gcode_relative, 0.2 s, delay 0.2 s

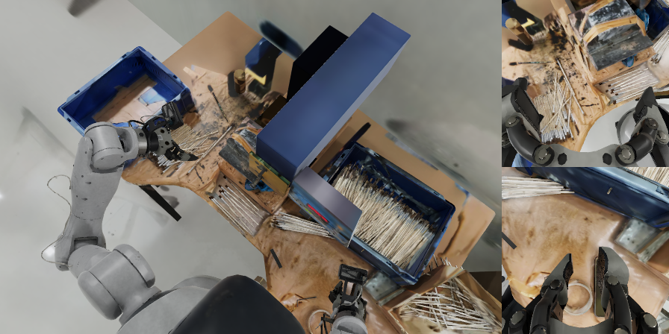R 377 -167 169, 58 24 -78, 47 -88 8, 30. L 359 446 294, 76 -30 -57, -37 -93 -1, 121. Camera 180 28 1205, 25 23 -94, 69 -72 0

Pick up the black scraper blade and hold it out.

T1 G91 G1 X-10.5 Y17.5 Z-13.9 A-2.1 B2.9 C3.7 S30.0
